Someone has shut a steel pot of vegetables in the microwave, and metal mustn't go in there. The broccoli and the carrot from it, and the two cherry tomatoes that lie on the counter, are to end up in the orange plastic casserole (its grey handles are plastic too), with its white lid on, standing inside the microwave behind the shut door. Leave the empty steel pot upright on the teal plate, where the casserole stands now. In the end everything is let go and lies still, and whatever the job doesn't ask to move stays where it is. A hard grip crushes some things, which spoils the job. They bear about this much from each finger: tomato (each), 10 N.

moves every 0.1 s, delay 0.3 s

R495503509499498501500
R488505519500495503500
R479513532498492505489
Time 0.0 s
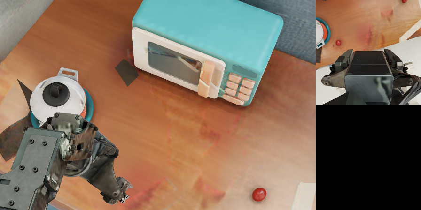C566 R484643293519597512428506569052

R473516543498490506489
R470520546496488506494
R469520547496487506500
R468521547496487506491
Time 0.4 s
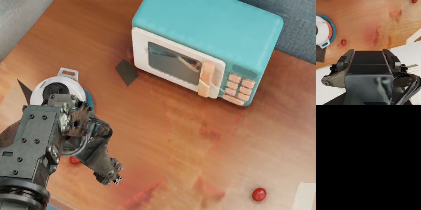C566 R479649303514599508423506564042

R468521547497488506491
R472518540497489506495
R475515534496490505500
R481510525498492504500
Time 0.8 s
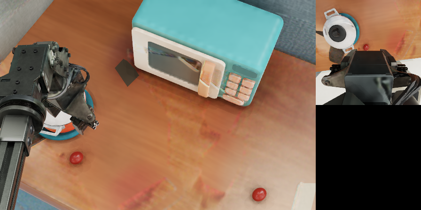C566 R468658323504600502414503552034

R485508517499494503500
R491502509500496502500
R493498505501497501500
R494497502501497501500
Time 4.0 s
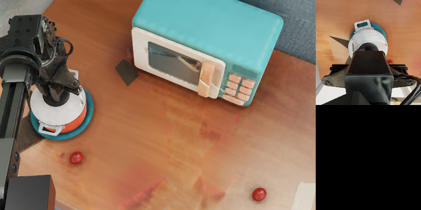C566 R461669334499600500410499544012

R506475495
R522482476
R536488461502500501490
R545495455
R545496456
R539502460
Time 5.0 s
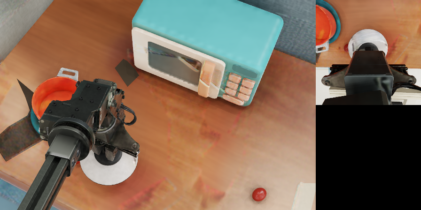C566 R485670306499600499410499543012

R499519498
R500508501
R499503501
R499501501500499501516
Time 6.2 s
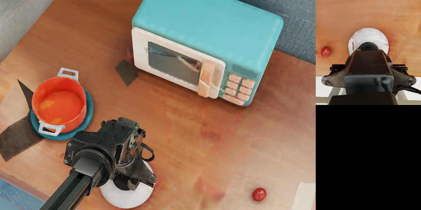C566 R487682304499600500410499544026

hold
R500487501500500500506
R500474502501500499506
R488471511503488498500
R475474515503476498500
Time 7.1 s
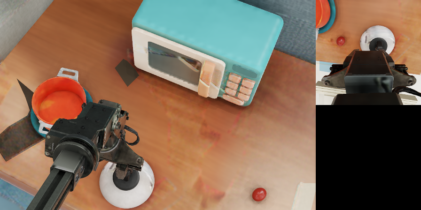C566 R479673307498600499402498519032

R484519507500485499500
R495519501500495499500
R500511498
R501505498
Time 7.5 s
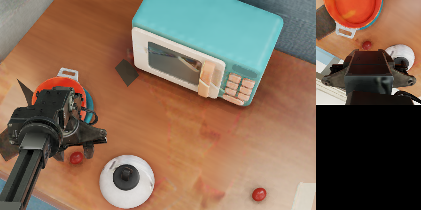C566 R467678313498600500401498486032

R501502500
hold
hold
R501502500
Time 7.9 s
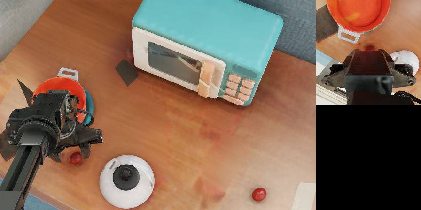C566 R467680313498600500401498485032

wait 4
R502509499
R502517500500501499500
R502518498
R501515499499502500500
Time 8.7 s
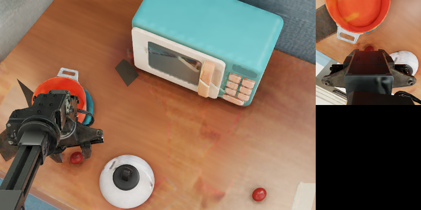C566 R468683313499600501401499484032

R501508499499502500495
R501503500500501500495
R501501500500501500495
R501501499500501500495
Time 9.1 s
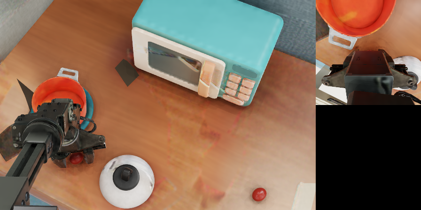C566 R468688313499600500401499484029

R500500499500501500495
R501500500500501500495
R501500500500501500495
R500500501500501500495
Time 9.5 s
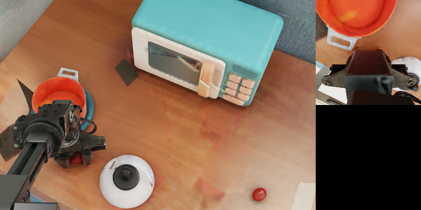C566 R468688313499600500401499484023

R499486501501500501495
R498472502
R497470503
R497472505503499501500
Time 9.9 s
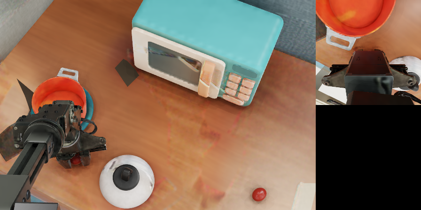C566 R468686311500600497401499485017

R497483504
R497492504
R498496502
R497496502
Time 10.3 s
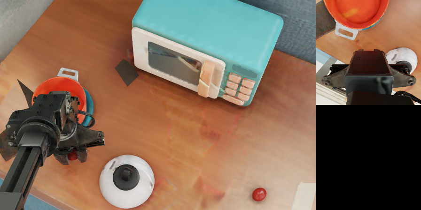C566 R468679312500600499401500485016

R497497502
R498497502
R499497501
R499498501
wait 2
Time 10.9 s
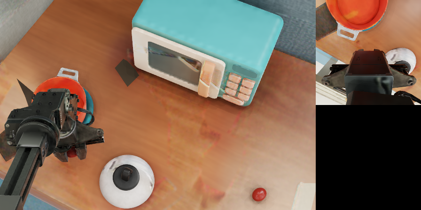C566 R468678312499600499401499485016

hold
R498493503
R496485508500501500500
R491487526
R486492541500500500500
R483502545
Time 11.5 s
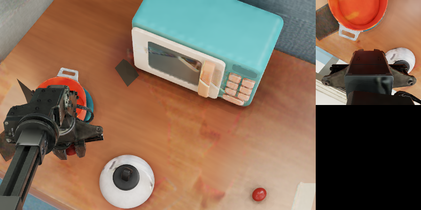C566 R467675314499600499401499485016

R483508543
R488520529
R493532516500500499500
R498530505
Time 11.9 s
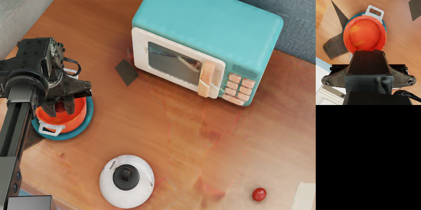C566 R462672332499600501401499484016

R500523499498501499500
R500514497
R500509498
R501507498499500499509
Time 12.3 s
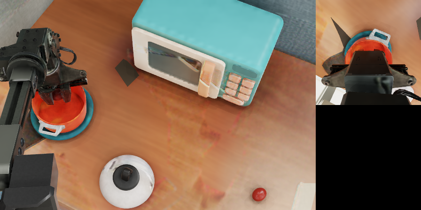C566 R461680336499600502401499484016

R500507498499500499509
R501506497499501500506
R500506497
R501506498
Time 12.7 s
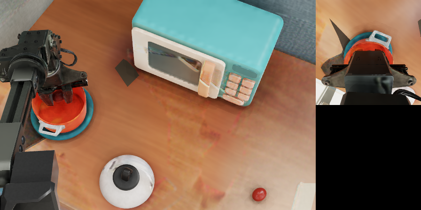C566 R461681336499600501401499484024

R501504499
R500502499
hold
hold
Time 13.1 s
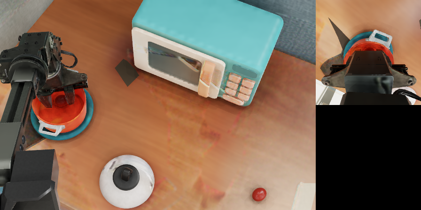C566 R461683336499600500401499484025

R500487501
R499474502501500500500
R515467494500505500500
R529463489502510501500
R545477483502514500507
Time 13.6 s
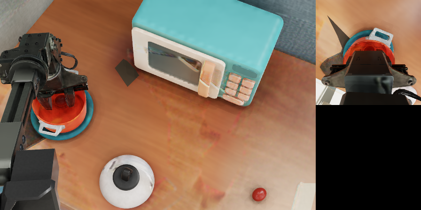C566 R461681334499600497401499485025

R554491479502517500507
R556499476501517500500
R554498477501518500500
R554499476501518500500
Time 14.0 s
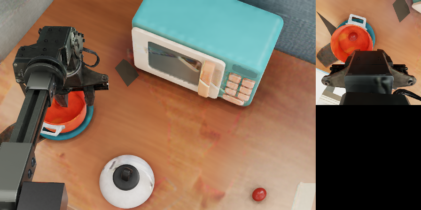C566 R475672328499600499400499502031

R554499477501518500500
R555500477501518500500
R556501477501518500500
R555501476500518500500
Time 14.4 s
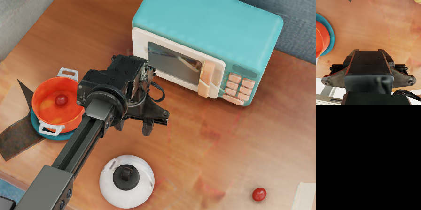C566 R497673318500600499404500528031

R554501476500518501500
R554501476500517501500
R555501476501517500500
R547506479501515500500
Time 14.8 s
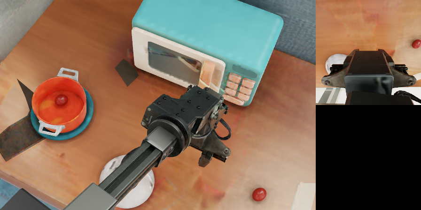C566 R518674308500600500414500551031

R539511483501513500500
R520515491500506501500
R506517496
R501510499
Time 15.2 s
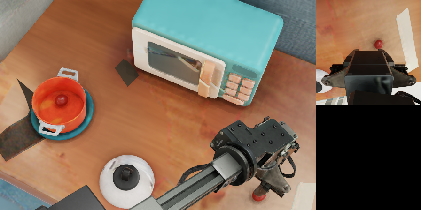C566 R536677299500600500427500568031

R500503500
hold
hold
R498509501
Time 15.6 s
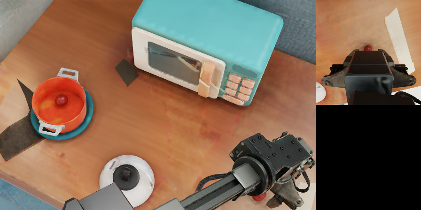C566 R539680298500600500429500570031

R497518502
R497518502
R498515501
R499508502500499500495
R498503501500499501495
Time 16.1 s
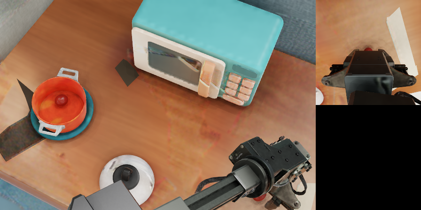C566 R538686298500600501428500570031

R499500501501499500495
R500500501500499500495
R499500501500499500495
R499500501500499500495
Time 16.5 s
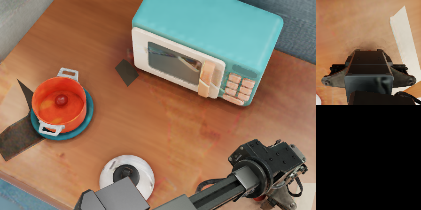C566 R538688298500600501428499570026

R499500500500499500495
R500500501500500500495
R502486500500501500495
R503470500
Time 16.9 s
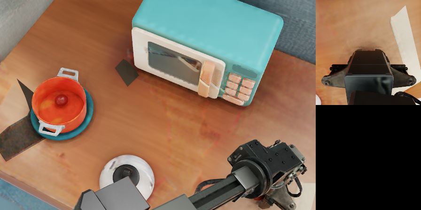C566 R538688298500600501428499569019

R503469500
R506470501502501496500
R504483499501501498500
R503491499
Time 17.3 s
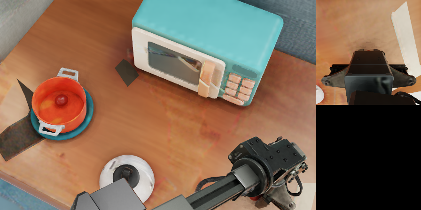C566 R537682298497600499428499569015

R503494499
R503495500
R503495500
R503495500
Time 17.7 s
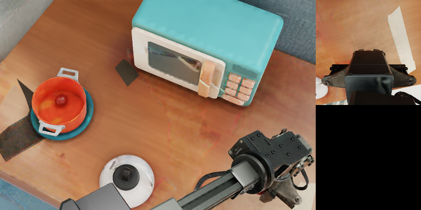C566 R537679298498600500428499569015

R502496500
R501498500
R501498500
hold
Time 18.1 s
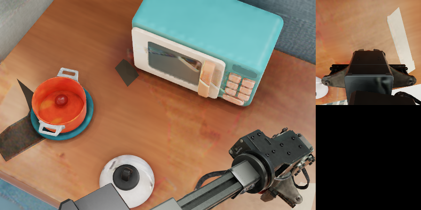C566 R538678298499600500428499569015

hold
R492493503500496500500
R485487505500491500500
R466486515500486500500
R448489524499482500500
R440491528499480501500
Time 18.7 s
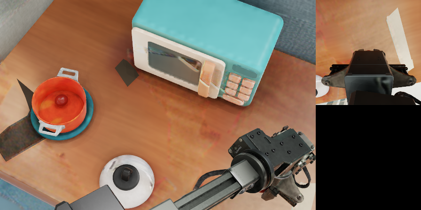C566 R535674300500600502424499565015

R440492527499480500500
R442493525499481500500
R440493526499481500500
R441494527499481500500
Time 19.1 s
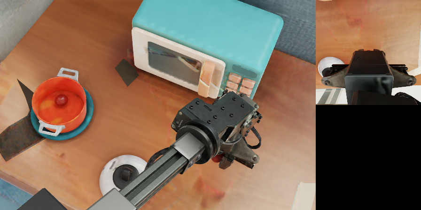C566 R513669312499600502409499541015

R441494528499481500500
R440497526500481500500
R440500524500480500500
R439510518499480499500
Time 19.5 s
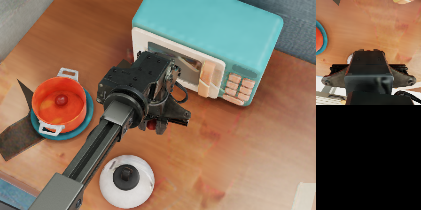C566 R490666324499600501401499517015

R440520513499481499500
R454532506499485500500
R469540501498490500500
R486534497497496499500
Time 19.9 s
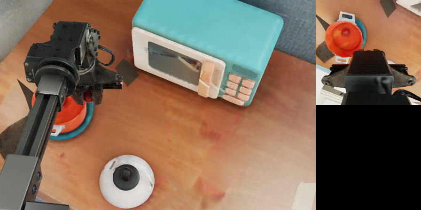C566 R466669331499600502400499490015

R496527496497499499500
R499516497
R499511497
R500508497499500500510
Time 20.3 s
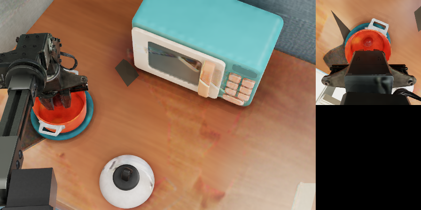C566 R461679333499600502401499485015

R499507497499500500510
R499506497499499499506
R499506497
R500505498
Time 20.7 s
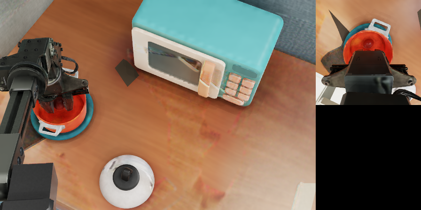C566 R461680332499600502401499485024

R499505497
R499504498
R499503499
hold
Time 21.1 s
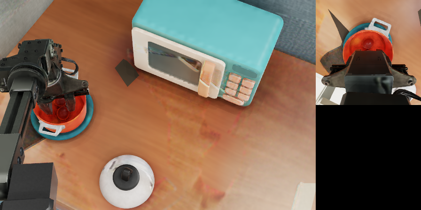C566 R461681332499600501401499484025

hold
hold
hold
R500489501
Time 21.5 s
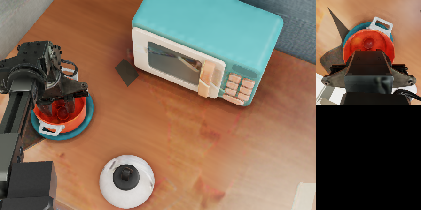C566 R461681332499600501401500484025

R500478502501501501500
R492473505501509501500
R484470510502517501500
R478483510501519501500
R478496510501521501500
R483500507500515501500
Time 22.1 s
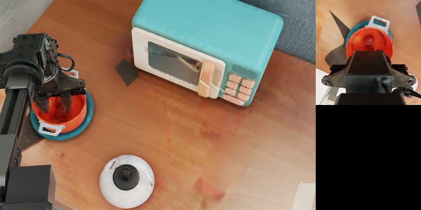C566 R459675333500600498400500498025

R488501504499509500500
R495499503500505500500
R498499501
R500498501
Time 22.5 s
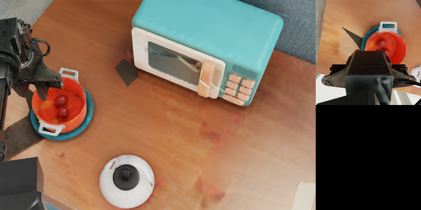C566 R452674336500600500403500522025

R500497501
R500498501
R500498501
R500498501
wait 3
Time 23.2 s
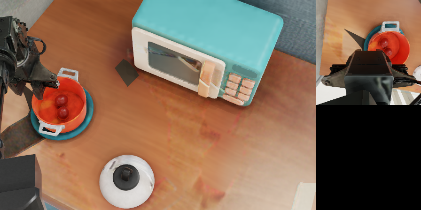C566 R452674336500600501403499523025

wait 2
R501509500
R502520500500501500500
R502523499
R502521497
R501514497
R501508498
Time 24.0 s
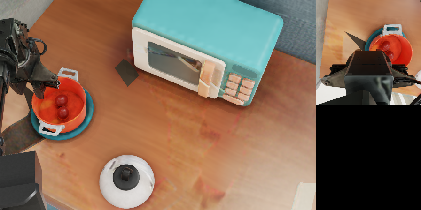C566 R451678337499600501403499523025

R500504499499500500475
R501504498499500500475
R501503499500500500488
R501502499500500500495
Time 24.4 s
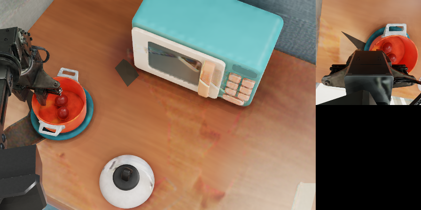C566 R451681337500600501403499523009

R501502499500500500495
R501503499500500500495
R500502499
hold
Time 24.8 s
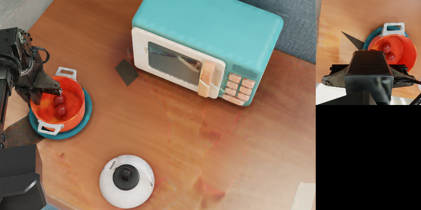C566 R451681337500600501403499523006

R500502499
hold
hold
R502488500
R502473501501500501495
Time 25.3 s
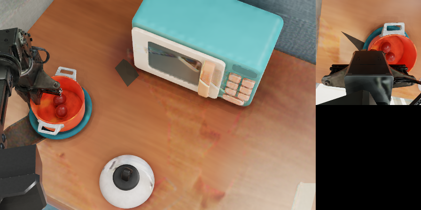C566 R451681337499600501403499523006

R523473492500499501495
R544476487502498501495
R558486483501499500495
R559493483501500500495
R557494483502499500495
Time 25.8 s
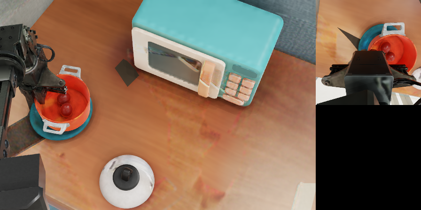C566 R463675332499600499402500520006

R558493483502499500495
R559493483502499500495
R559494483502499500495
R559495482501500500495
